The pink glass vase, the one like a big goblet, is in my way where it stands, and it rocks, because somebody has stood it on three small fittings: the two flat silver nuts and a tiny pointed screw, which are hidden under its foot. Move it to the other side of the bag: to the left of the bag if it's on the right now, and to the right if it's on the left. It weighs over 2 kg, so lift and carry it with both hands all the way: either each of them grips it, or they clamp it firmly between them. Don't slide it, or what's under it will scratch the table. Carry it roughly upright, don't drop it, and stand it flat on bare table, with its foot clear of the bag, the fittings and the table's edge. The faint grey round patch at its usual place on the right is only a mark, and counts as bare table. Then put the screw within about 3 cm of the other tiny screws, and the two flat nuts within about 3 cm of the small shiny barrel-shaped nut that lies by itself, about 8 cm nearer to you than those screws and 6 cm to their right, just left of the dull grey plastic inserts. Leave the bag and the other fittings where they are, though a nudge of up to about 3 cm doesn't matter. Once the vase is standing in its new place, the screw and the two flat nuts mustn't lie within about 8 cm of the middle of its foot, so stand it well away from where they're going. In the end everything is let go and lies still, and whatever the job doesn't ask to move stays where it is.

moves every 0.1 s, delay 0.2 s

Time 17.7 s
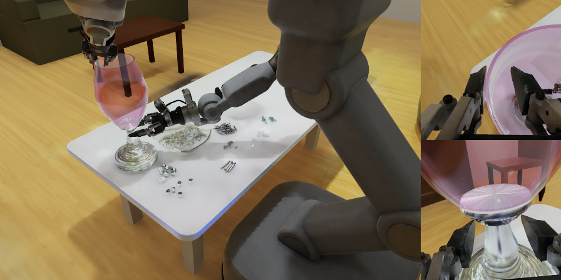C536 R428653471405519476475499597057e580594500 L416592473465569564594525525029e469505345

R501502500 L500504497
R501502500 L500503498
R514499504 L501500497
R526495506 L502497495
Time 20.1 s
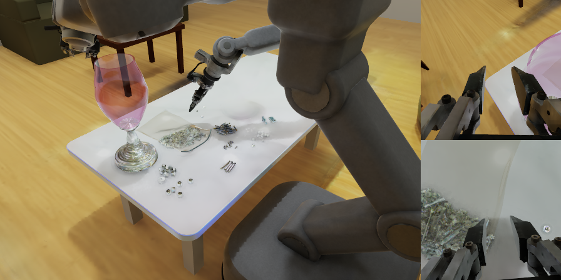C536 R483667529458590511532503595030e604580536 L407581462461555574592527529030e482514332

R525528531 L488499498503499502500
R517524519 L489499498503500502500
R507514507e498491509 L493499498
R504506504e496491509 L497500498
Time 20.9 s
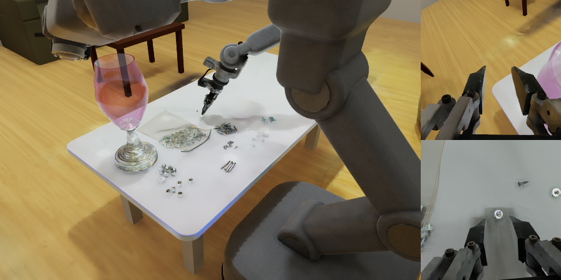C536 R494680544463592514534500594028e605572545 L401581461459550576591529531030e481513332

L499498501
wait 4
R499504501
R498508501
R498508499
R498507498e490491507
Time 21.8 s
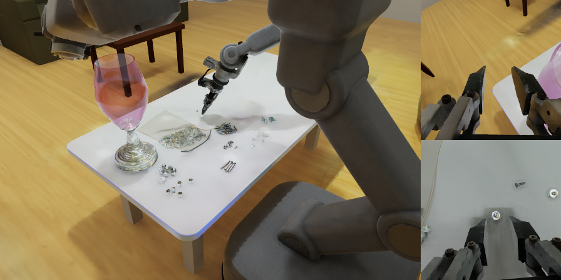C536 R494680545463592514535500594028e605572545 L401581461458549576591529531030e481513332

R498507498e488489509
R499507502
R499505501
R498504499
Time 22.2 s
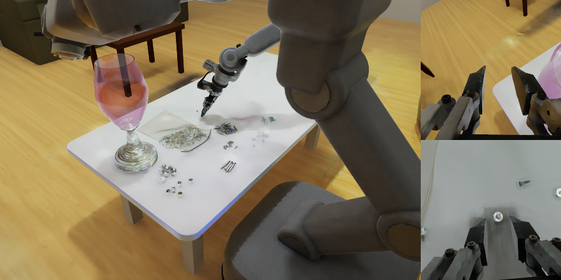C536 R493683545463592514535500594028e602570547 L401581461458549576591529531030e481513332

R497503498e492494505
R498502499e493493505
hold
hold
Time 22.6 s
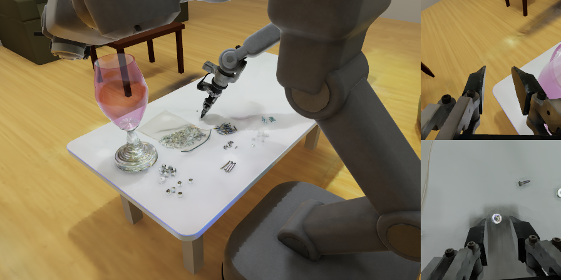C536 R493684546463592514535500594028e600569547 L401581461458549576591529531030e481513332

R499501498
R500501498
R500501498
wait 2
R500502499500500500481
R500504499500500500481
R500503498500499500486
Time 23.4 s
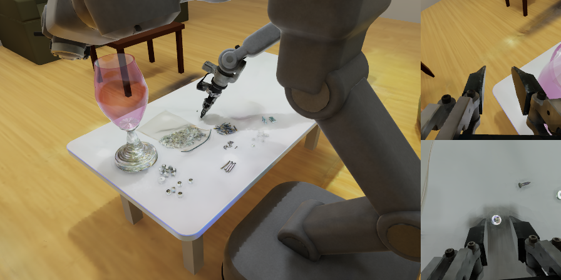C536 R493684546463592514535500594028e599568548 L401581461458549576591529531030e481513332

R501502498e497497502
R501502498
R502502499
R502495499
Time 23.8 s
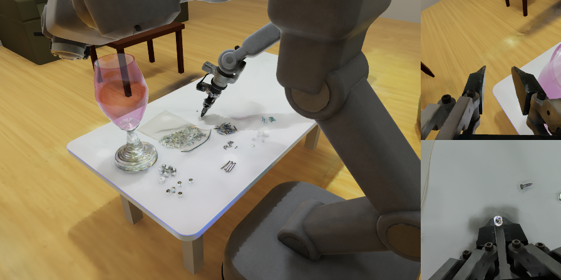C536 R492685546462591514534500594011e598568548 L401581461458549576591529531030e481513332

R502489499
R500483502
R499481504
R498487503e499489508
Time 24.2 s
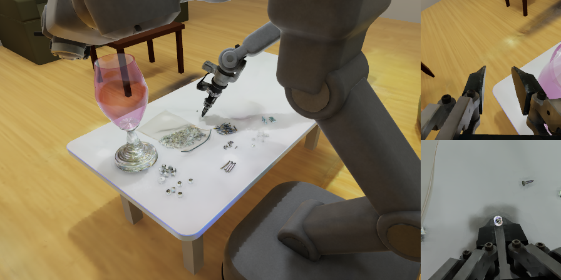C536 R493683544463592513534500594011e599567549 L401581461458549576591529531030e481513332

R498494502e497491506
R500498503
R501499503
R501499503
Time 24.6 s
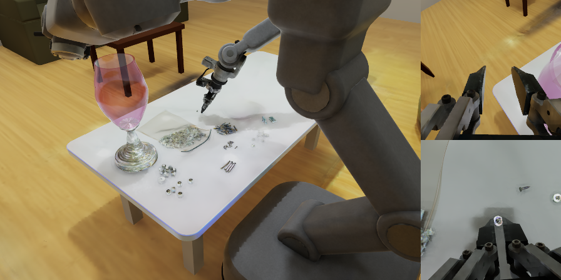C536 R492679545463592513534500594011e599564551 L401581461458549576591529531030e481513332

R500499502
hold
hold
hold
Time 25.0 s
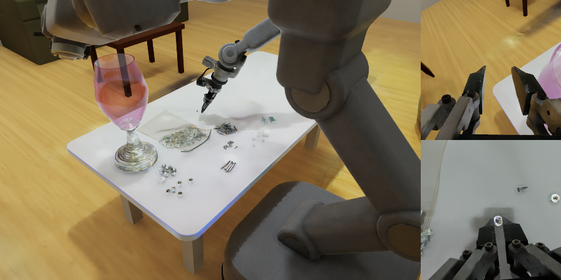C536 R492679545463592514534500594011e599563551 L401581461458549576591529531030e481513332

R508495492
R516489484
R528487470499499499500
R534485463
R537489457498498498500
R539493455497498497500e518496502
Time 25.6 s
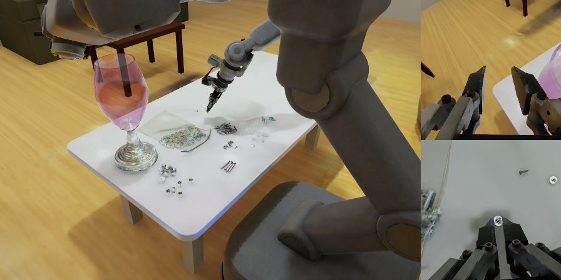C536 R500675539463592515534498594011e605562552 L401581461458549576591529531030e481513332

R540498455497497496500e515498501
R541501457498496495500
R541503456498497495500
R542503455498497495500
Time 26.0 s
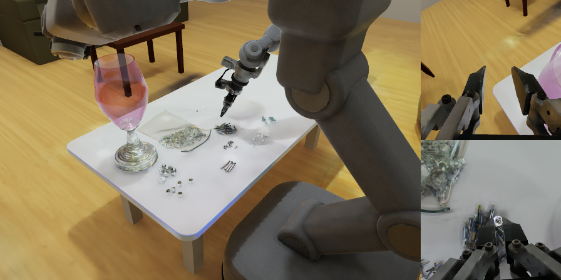C536 R515672522467594512531499595011e613561553 L401581461458549576591529531030e481513332

R542504455497497495500
R541505456497497496500
R540510458498498497500
R541514457499498497500
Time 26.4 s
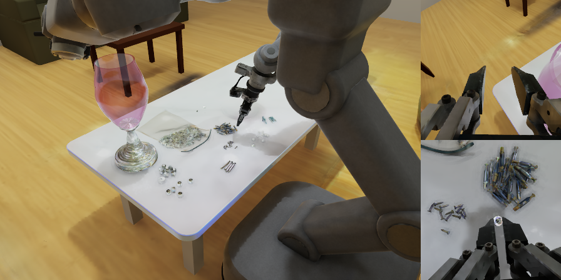C536 R531673506473596508528500596011e617564551 L401581461458549576591529531030e481513332

R537520461499498497500
R530523465e512518482
R518521481e510514485
R510519490
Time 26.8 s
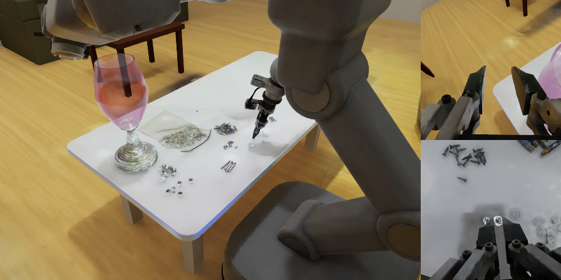C536 R545679491475597507526499597011e621568546 L401581461458549576591529531030e481513332

R500510498500501501512
R499503499500500500512
R499500498499500500510
R498500499
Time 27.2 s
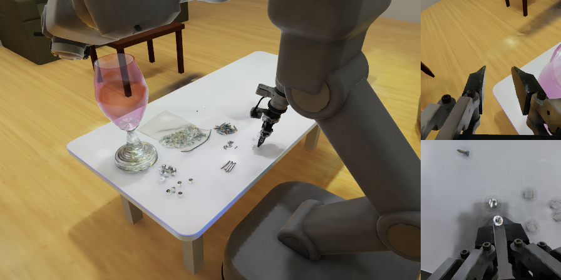C536 R549685488476597507526499597016e623572543 L401581461458549576591529531030e481513332

R498500500
hold
hold
hold
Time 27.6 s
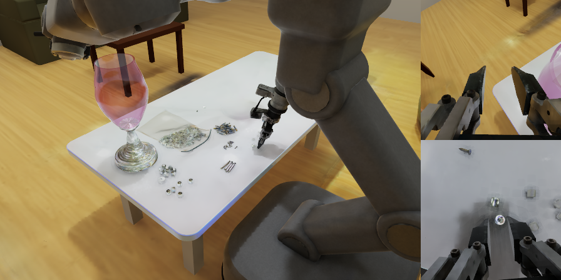C536 R549685488476597506526500597023e623571543 L401581461458549576591529531030e481513332

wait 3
R498489503
R495478507
R483473523
R473475536
R466480547502501503500
R465484548502502504500
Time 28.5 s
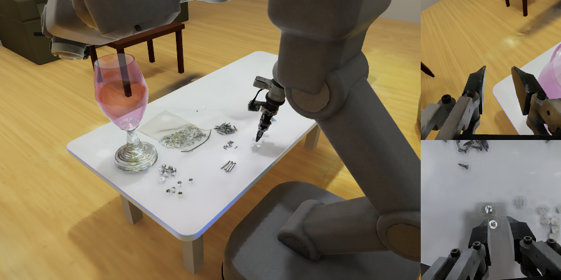C536 R546678493477597505526501597023e624568546 L401581461458549576591529531030e481513332

R468492549502502503500
R467496552502502504500
R467499552502503504500
R468500552503503503500
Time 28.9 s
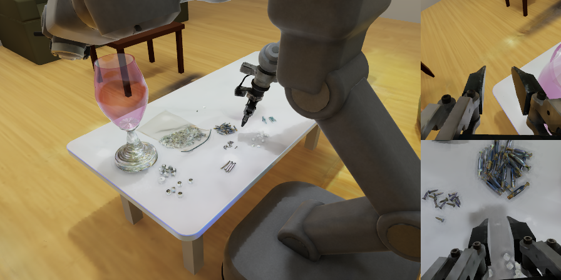C536 R533673511472596507527501596023e622561551 L401581461458549576591529531030e481513332

R467500551502502503500
R466500549502502504500
R467500550502503504500
R467500548502503504500
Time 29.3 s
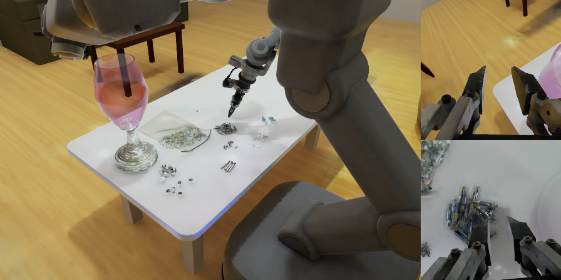C536 R520673530468594510530500595023e619558554 L401581461458549576591529531030e481513332

R467501549502502503505
R467503549502502503505
R468506548502502502500
R470510545e469498502
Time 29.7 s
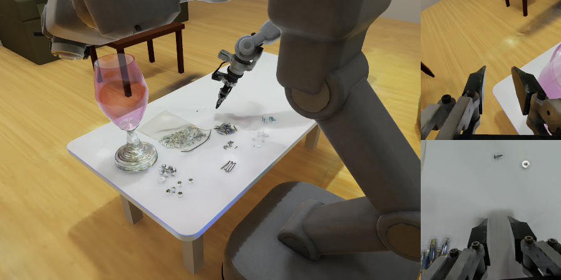C536 R508674549464592512533500594025e613557555 L401581461458549576591529531030e481513332

R477513533e471498501
R486514523
R495510508
R498504502
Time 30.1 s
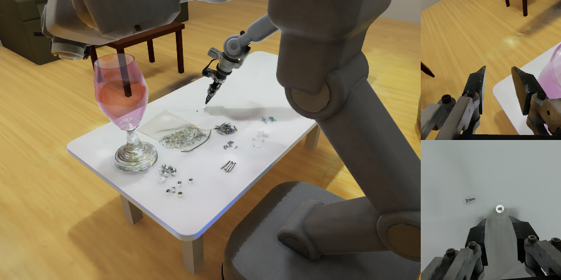C536 R498678564462592514535500594027e603557556 L401581461458549576591529531030e481513332

hold
R499500498
R499501498
R499501498
